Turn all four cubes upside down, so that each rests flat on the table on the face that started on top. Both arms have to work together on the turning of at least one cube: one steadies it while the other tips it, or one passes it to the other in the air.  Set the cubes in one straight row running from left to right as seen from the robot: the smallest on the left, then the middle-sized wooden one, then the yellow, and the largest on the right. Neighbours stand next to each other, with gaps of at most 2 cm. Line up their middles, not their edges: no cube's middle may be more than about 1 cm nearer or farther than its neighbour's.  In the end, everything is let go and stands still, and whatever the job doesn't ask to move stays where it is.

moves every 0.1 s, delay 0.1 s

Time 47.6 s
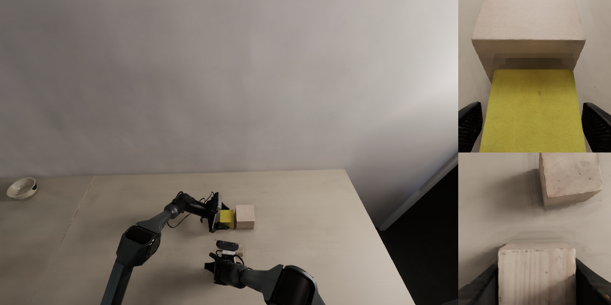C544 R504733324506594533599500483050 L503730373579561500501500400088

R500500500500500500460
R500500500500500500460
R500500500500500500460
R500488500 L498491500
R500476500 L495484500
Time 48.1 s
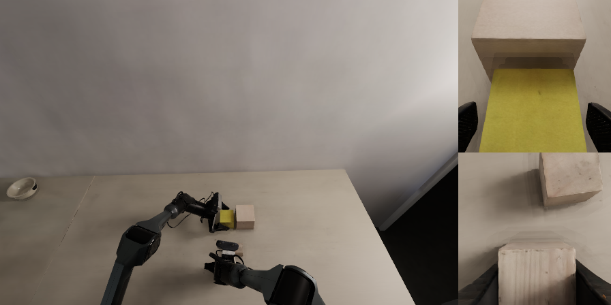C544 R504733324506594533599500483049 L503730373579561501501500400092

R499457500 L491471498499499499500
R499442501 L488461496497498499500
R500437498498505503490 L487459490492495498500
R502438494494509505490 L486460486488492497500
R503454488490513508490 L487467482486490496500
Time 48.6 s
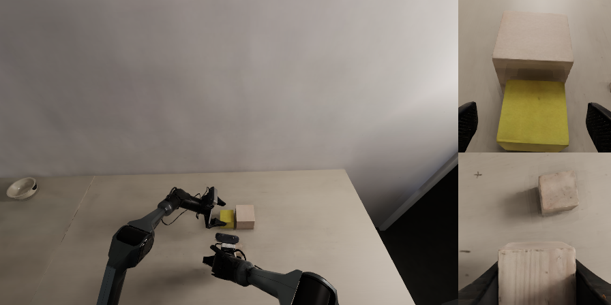C544 R504717324505594533598501481049 L499719372580560502506496400092

R503467484487516511490 L488471481485489495500
R502480482486517512490 L490474482485489494500
R499486483486517513490 L490475482485489494500
R496489484486517514490 L490476482485489494500
R494490485486518514490 L490477482485488493500
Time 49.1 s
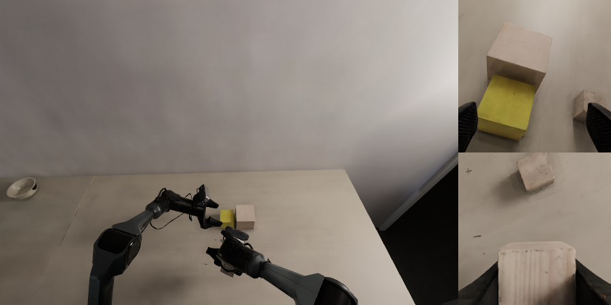C544 R505708318498599516591509459049 L494709366583556505521476405092

R493490486487518514490 L491477482485488493500
R493490486487519514490 L491477483485489493500
R492489487486519514490 L492476484485489493500
R491488487486519514490 L491476484485489493500
R489486488486519514490 L491476483485489493500
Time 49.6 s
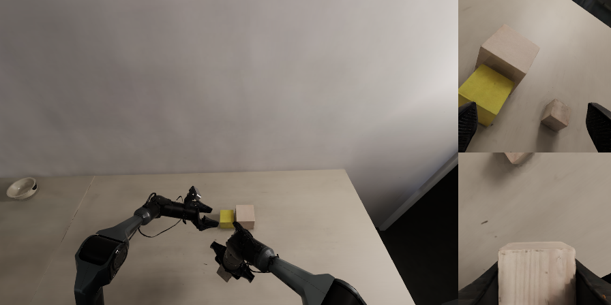C544 R503706314483598501575514436049 L489701360586551509535456417092

R489485489487518514490 L491477482485489493500
R489483491487518515490 L491477482485489493500
R488482492487518515490 L492477482485489493500
R487480494487519515490 L492477483485490493495
R486478496487519516490 L491477483485490493495
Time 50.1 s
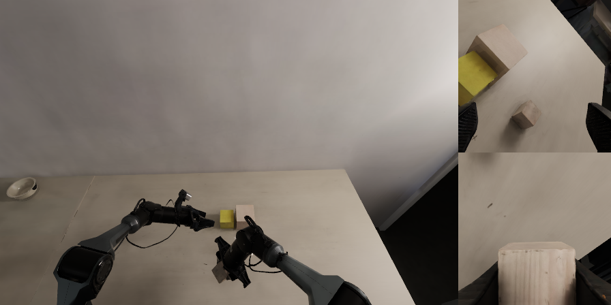C544 R500702312465593492554513417049 L485692353588546514543438435092

R486477498487518516490 L491477483485490492495
R486475499487518516490 L491477482485490492500
R486473501487518516490 L491477482485490492500
R487472501487518517490 L491477482485490492500
R488471503487518517490 L491477482485490492500
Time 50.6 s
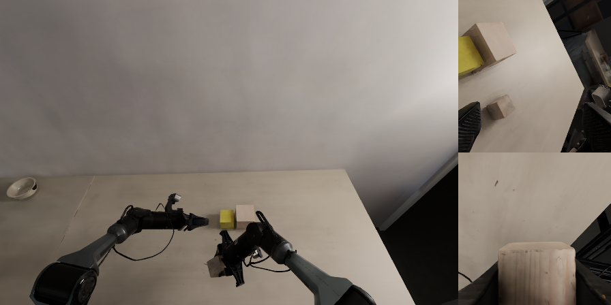C544 R496695313445583489528506404049 L481684348589542520546422457086

R488469504488517517490 L491478482485490492500
R489467507488517518490 L491478482485490492500
R490466508488517518490 L491478483485490492500
R491465510488517519490 L491478483485490492500
R492464511488517519490 L491478483485490492500
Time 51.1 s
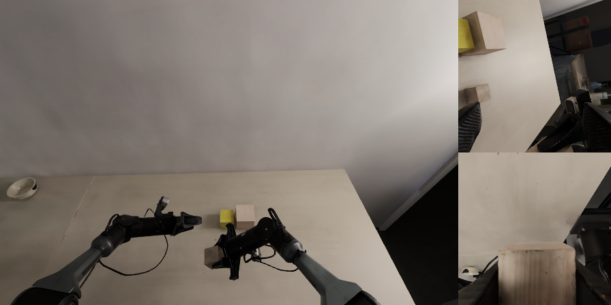C544 R492686316427568494504495400049 L476676341589538526543412482086

R494463513489517519490 L491479482485491492500
R495462514489517519490 L491479483485491492500
R497461516489516520490 L490480482485491492500
R498460518490516520490 L490481481485491492500
R497459520490516521490 L491481481485491492500
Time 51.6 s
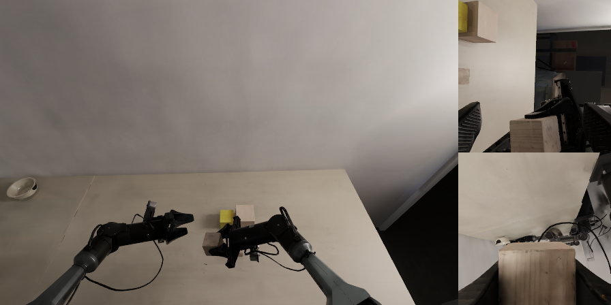C544 R491675323414550504483479404049 L472667336588534533534406507086

R497459520490516521490 L491482481485492492500
R490467518492513518490 L492484483486493493500
R486476515495510514490 L493487485489495495500
R484483511497507510490 L495491488491496496500
R485488508497504508490 L497493490493497498500
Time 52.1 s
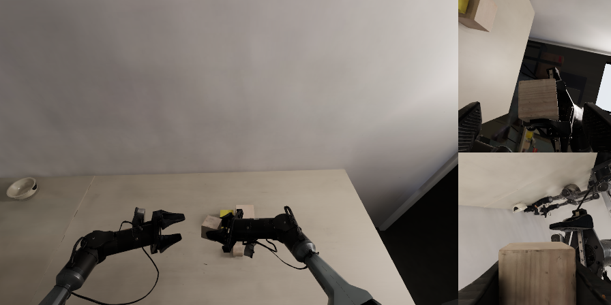C544 R489666331407533517471465411049 L468660331587532538522406527086

R486490505498502506490 L498495491495498498500
R487491503500501504490 L498496493496499499500
R487490502501501504490 L498497494497499499500
R487490503501500504490 L498497494497500499500
R487489503501500504490 L499496493497500499500
